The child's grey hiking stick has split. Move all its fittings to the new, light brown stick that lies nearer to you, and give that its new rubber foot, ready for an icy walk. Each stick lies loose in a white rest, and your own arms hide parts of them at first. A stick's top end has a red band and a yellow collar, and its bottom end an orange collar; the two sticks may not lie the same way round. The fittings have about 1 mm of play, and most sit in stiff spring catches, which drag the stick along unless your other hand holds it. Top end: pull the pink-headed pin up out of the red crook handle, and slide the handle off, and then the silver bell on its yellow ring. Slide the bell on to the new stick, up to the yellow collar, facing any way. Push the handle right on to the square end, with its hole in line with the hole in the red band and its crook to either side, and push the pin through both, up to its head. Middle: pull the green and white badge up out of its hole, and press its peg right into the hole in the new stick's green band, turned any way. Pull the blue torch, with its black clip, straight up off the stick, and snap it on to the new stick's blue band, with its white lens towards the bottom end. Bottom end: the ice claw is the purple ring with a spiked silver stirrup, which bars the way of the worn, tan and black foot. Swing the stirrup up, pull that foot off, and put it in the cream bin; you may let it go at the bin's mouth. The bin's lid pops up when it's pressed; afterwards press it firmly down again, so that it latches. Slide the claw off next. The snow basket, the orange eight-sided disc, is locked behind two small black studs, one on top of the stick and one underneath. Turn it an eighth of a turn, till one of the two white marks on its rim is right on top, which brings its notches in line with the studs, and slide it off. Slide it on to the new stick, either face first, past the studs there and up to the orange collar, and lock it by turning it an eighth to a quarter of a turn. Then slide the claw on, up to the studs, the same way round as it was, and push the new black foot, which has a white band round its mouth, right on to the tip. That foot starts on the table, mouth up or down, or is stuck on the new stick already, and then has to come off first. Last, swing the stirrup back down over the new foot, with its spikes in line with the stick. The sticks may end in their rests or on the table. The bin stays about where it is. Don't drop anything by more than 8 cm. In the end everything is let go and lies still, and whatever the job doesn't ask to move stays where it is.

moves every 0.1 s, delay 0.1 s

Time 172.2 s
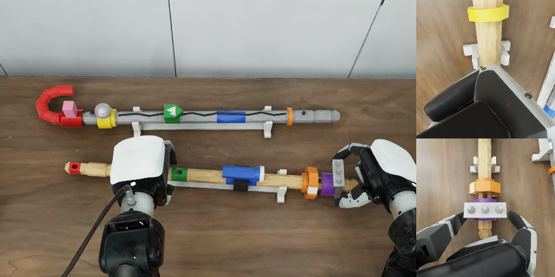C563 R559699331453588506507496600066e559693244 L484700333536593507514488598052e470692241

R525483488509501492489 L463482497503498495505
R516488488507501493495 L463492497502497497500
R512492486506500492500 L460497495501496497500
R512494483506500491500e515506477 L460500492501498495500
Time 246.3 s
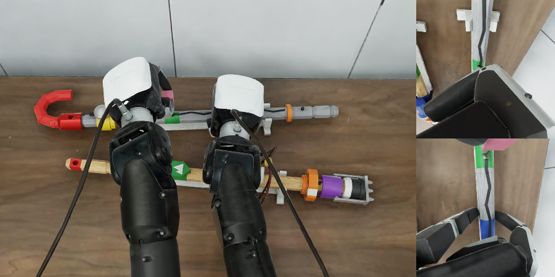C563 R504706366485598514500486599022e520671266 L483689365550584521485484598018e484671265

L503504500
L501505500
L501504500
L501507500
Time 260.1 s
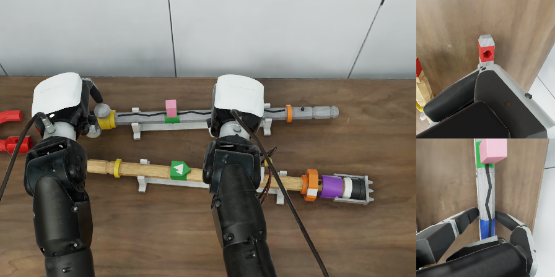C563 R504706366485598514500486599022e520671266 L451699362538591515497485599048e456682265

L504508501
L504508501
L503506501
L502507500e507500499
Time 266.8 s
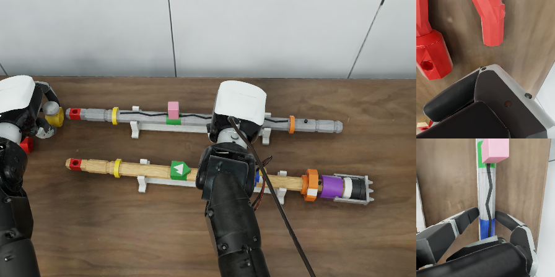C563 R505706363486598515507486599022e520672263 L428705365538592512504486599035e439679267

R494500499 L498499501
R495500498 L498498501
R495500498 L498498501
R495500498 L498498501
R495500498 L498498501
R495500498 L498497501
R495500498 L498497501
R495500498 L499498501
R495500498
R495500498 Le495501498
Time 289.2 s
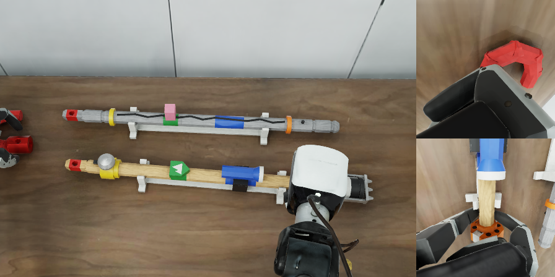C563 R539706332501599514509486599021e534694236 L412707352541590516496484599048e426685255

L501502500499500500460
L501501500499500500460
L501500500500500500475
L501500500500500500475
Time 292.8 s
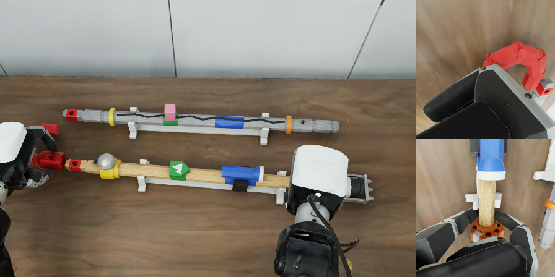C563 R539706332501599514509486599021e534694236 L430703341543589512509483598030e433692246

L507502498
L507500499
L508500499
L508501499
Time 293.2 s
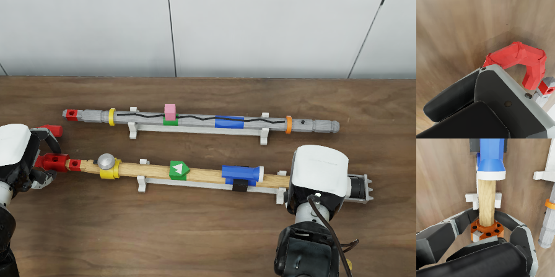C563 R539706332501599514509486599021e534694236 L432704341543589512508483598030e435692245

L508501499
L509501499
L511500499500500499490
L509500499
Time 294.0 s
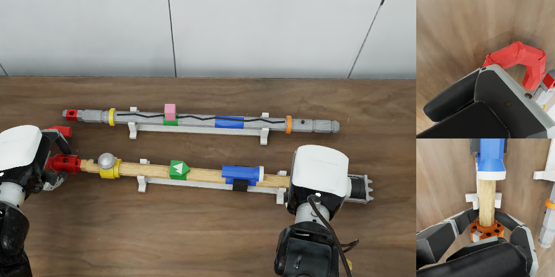C563 R539706332501599514509486599021e534694236 L437704340543589513508482598030e438693245

L509500499500502500490
L508500499
L508500499
L509500499
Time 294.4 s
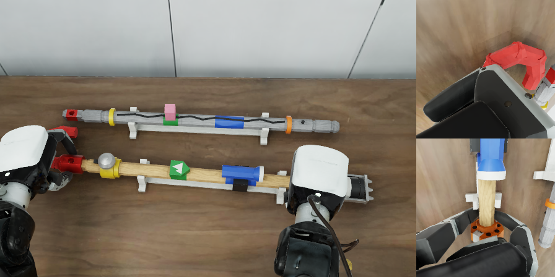C563 R539706332501599514509486599021e534694236 L439704340543589512509482598030e440693245

L508500499500499500490
L505500499
L505500499500501499490
L504500499
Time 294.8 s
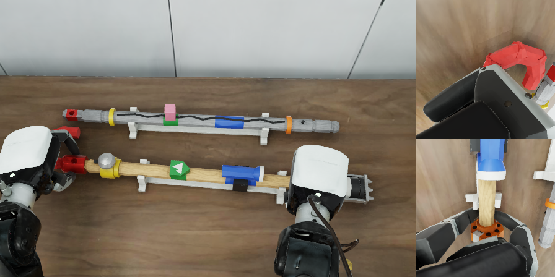C563 R539706332501599514509486599021e534694236 L440704340542590513508482598030e441694244

L504501499499500499490
L501500500
L499500500
hold
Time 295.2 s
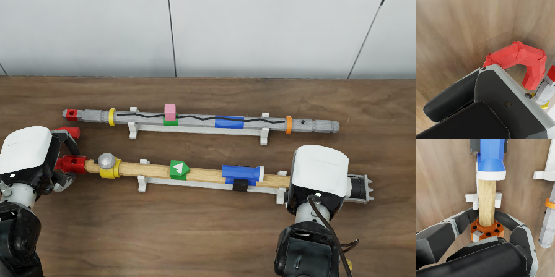C563 R539706332501599514509486599021e534694236 L440704340543590513507482598030e441694244

hold
hold
hold
hold
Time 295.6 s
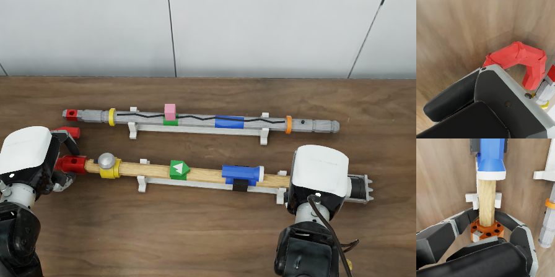C563 R539706332501599514509486599021e534694236 L440704340543589513508482598030e441694244

hold
L501500500500501499522
L500500500500501499522
L500500500500501500518
L499501500500500501506
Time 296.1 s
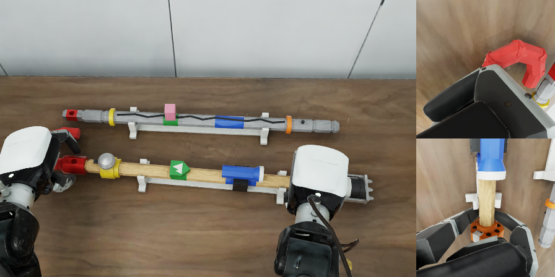C563 R539706332501599514509486599021e534694236 L441704340544589512508482598040e441694244

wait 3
L499500500
L499499500
L499489500
L498480499
L503466505501499500493
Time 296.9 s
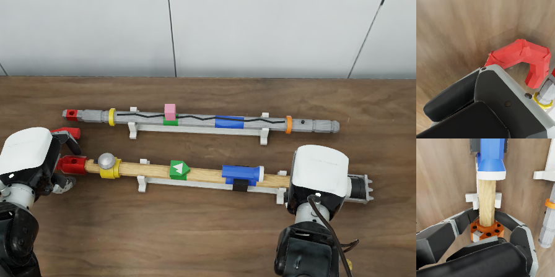C563 R539706332501599514509486599021e534694236 L441702338544589510509484598041e441693246

L510458511501499499493
L522462517
L530470521502500498500
L535477521501501496500
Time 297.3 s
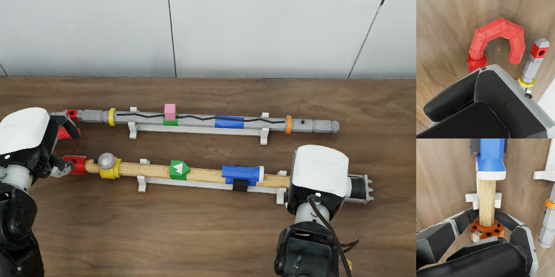C563 R539706332501599514509486599021e534694236 L446690343544589511507484598040e444689253

L537486521500501496500
L536491521e533488519
L539495521499501497500e536487517
L528495514500501497500
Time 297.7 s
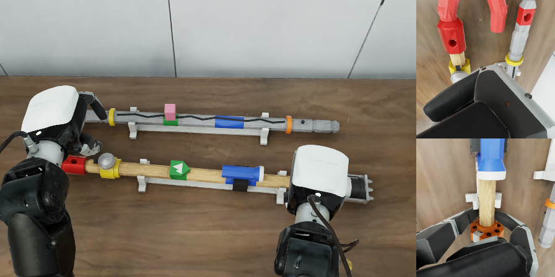C563 R539706332501599514509486599021e534694236 L459688350547587510507486599040e453685260

L525496514500500497500
L526498517
L533499519499500497500
L527497514
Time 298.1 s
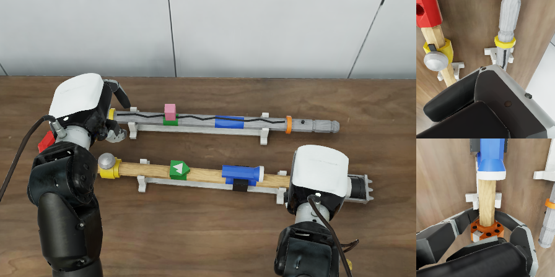C563 R539706332501599514509486599021e534694236 L468687355550586509506486599040e461682263

L522498512e520489508
L518500512500500499500e520490506
L521500510
L517499509
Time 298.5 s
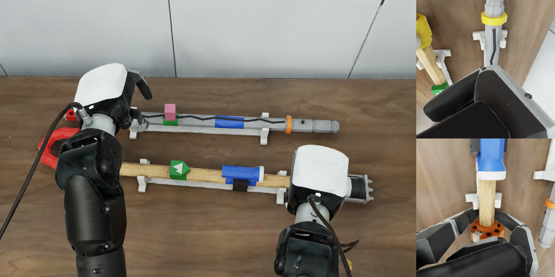C563 R539706332501599514509486599021e534694236 L476688359551586508506487599040e467679266

L513499508500500498500
L510500506
L508500505
L505499504
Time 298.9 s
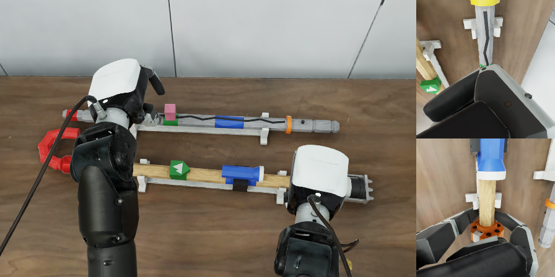C563 R539706332501599514509486599021e534694236 L480688361552585508507487599040e469677267

L504501503
L504503503
L505505503e509497500
L504503502e508497500
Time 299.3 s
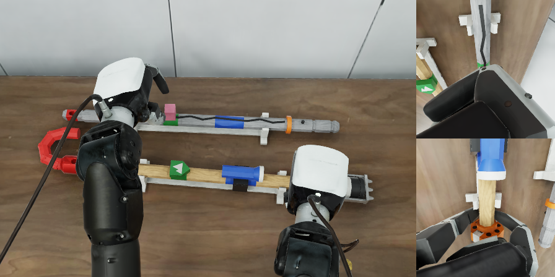C563 R539706332501599514509486599021e534694236 L481689362552585508506487599040e470676267

L503500501
L501498501
hold
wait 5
L501506501
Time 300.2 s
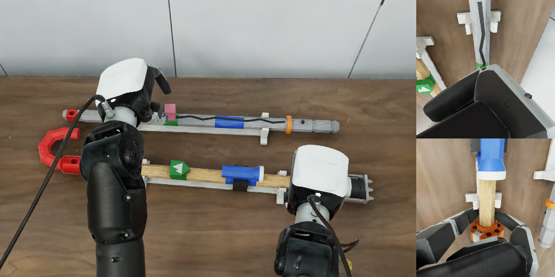C563 R539706332501599514509486599021e534694236 L482689363553585508506487599040e472676267

L503512501
L503512500
L503512499
L502513499
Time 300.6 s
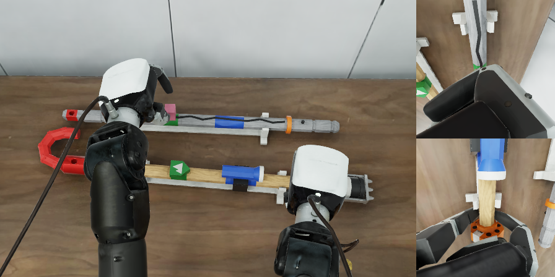C563 R539706332501599514509486599021e534694236 L483691364552585510506485599040e472676267

L502514498
L502513498
L501511498
L501510499
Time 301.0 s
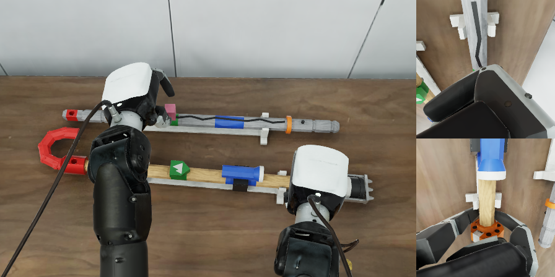C563 R539706332501599514509486599021e534694236 L483695364552585510506485599040e472677266

L502511499
L502509498
L501507498
L500505498499500499462
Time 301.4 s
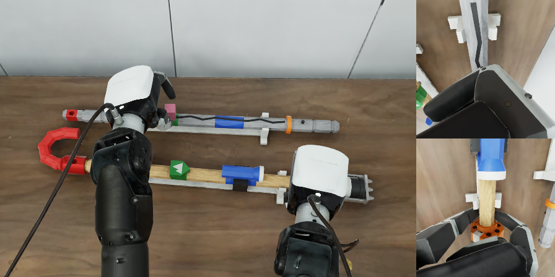C563 R539706332501599514509486599021e534694236 L484697364552585509506485599040e472677266

L500504498499500499462
L500503498499500500486
L500504498499500500486
L500503499500500500486
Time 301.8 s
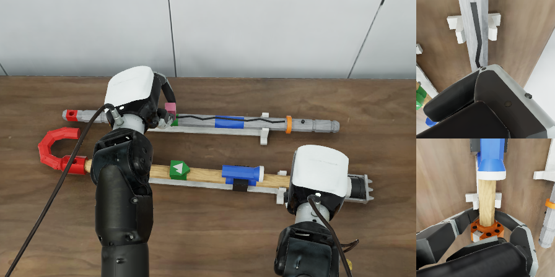C563 R539706332501599514509486599021e534694236 L484697364552585509506485599018e472677266

L500503499
L500504498
L500503498
L500503498
L500504498
L500504498
L500504498
L500503498
L500503498
L500503498
L500503498
L500503499
L499503499
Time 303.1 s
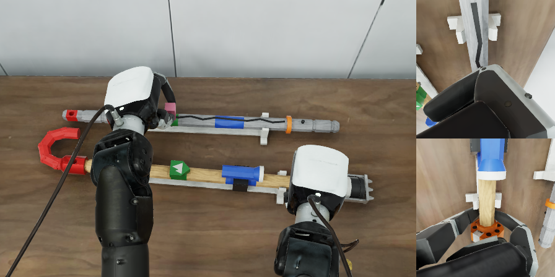C563 R539706332501599514509486599021e534694236 L484697364553584510506485599018e472677265

L499503499
L499503499
L499503499
L499503499
L500502499
L500502499
hold
L499502499
L499502499
L500502499
hold
L500502499
L499496500
L499489500
L500481500
L501472502
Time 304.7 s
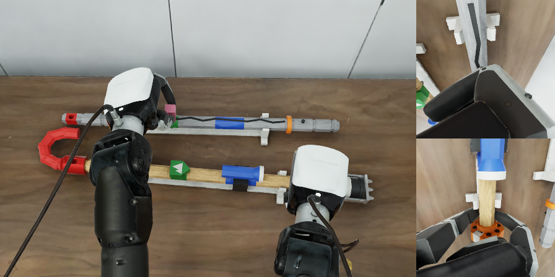C563 R539706332501599514509486599021e534694236 L483697362553585507506488599018e472677266

L499467503
L499461505503500500490
L486467498504499500490
L474473491504499500490
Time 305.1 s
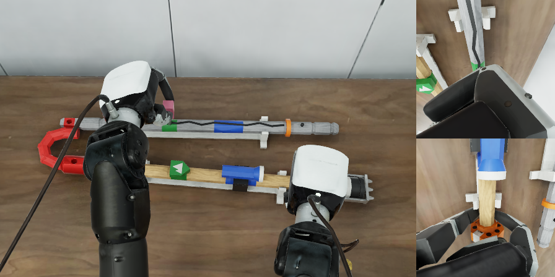C563 R539706332501599514509486599021e534694236 L483688361553585506506489599018e472676267

L475480492504499500490
L473490489503499500490
L471493486
L464494483503499501490
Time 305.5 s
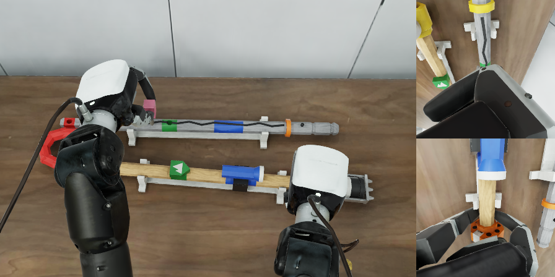C563 R539706332501599514509486599021e534694236 L473684356553584508507487599018e468678266

L470493489503499501490
L471493488503499501490
L470493486
L463493483503499500490
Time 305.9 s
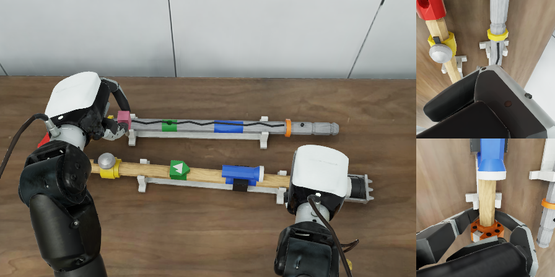C563 R539706332501599514509486599021e534694236 L463684351553584509507486599018e461682263

L473494489503499500490
L473495490503499501490e477507493
L476494489e475507493
L472495488
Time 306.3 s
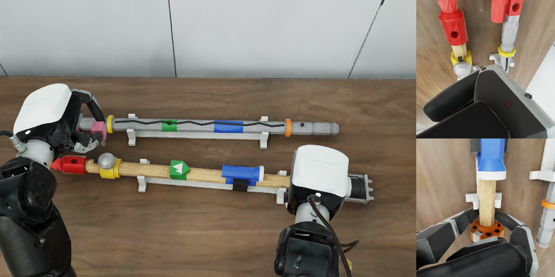C563 R539706332501599514509486599021e534694236 L453684346553584509507484598018e454685260

L476495490
L483494494
L487496495
L490497496
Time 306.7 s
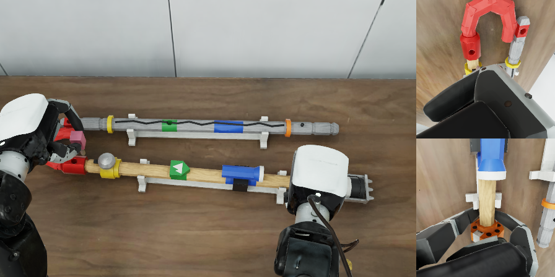C563 R539706332501599514509486599021e534694236 L446684342553584510506484599018e448687258

L490498497e485504493
L491498498e484503493
L491498498
L494496499
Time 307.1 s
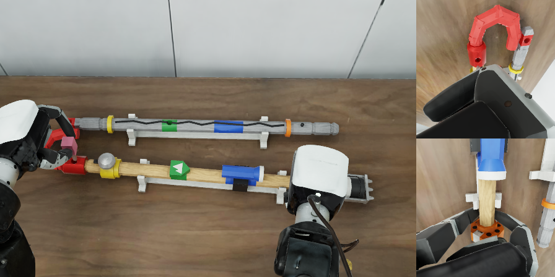C563 R539706332501599514509486599021e534694236 L442686340553584509506485599018e444688256

L497497500503499501490
L499499502503500501490
L501498502
L502496502e496500499
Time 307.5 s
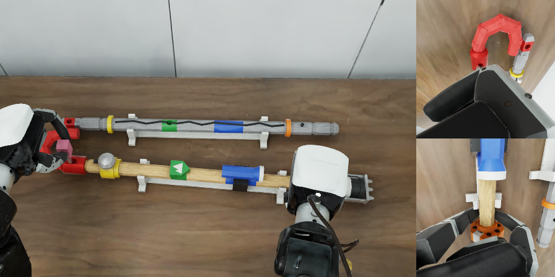C563 R539706332501599514509486599021e534694236 L441687340552584511505484599018e442689254

L501494502e496500500
L501494502
L500494503
L500494503
